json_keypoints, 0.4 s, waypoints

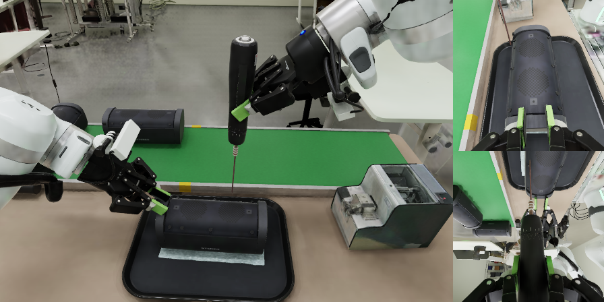R 396 -29 323, 0 76 -65, -100 0 -1, 37. L 367 125 115, -6 -78 -63, -100 7 0, 30. Camera -51 -4 576, 79 -1 -62, 0 -100 1
{"right": {"points": [395.2, -120.5, 401.0, 424.4, -28.9, 323.6, 367.1, -28.9, 323.3]}, "left": {"points": [374.1, 218.2, 190.5, 342.5, 126.9, 115.1, 392.2, 123.3, 115.0]}}

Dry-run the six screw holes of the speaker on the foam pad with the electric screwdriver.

{"right": {"points": [396.8, -93.9, 403.6, 406.8, -1.7, 326.6, 386.8, -1.6, 326.8]}, "left": {"points": [374.1, 218.5, 184.7, 342.1, 128.1, 108.3, 392.3, 124.4, 108.3]}}
